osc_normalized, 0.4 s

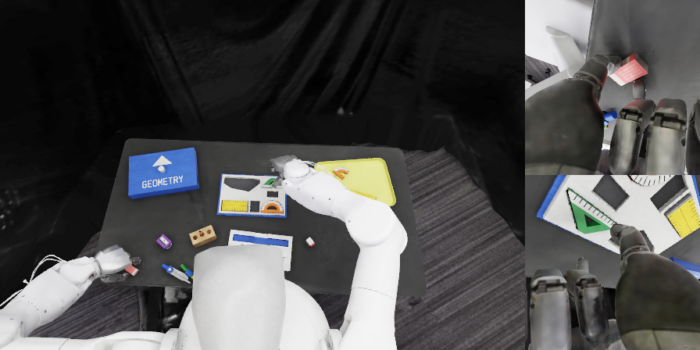R 582 -82 70, -1 15 -99, -100 6 2, 49, tips -50 -68 201, -48 -126 200, -22 -77 99, -3 -78 93, 16 -85 82. L 257 437 15, 0 0 -100, 86 -51 0, 29, tips -48 73 197, -49 111 197, -28 75 100, -8 77 94, 9 86 86. Camera 78 -28 1154, 43 -1 -90, -1 -100 0

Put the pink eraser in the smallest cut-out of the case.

[0.000, 0.000, 0.000, 0.000, 0.000, 0.000, -0.09, 0.000, 0.000, 0.000, 0.000, 0.000, 0.000, 0.000, 0.000, 0.000, 0.000, 0.000, 0.000, 0.000, 0.000, 0.000, 0.000, -0.011, -0.027, 0.000, 0.000, 0.000, 0.48, 0.005, 0.009, -0.003, 0.004, -0.012, -0.004, 0.000, 0.000, 0.000, 0.000, 0.000, 0.000, 0.000, 0.000, 0.000]
